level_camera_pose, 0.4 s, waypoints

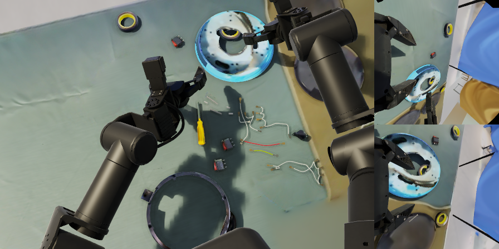R 218 997 628, -28 81 51, 88 0 48, 103. L -11 979 481, 22 56 80, 94 -35 -2, 103. Camera 1044, 0 95 31, 100 0 0
R554749407472581551588500548103 L497745370522556580594465498103

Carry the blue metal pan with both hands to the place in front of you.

R552757410472582550588500548097 L497745370522556580594465498102
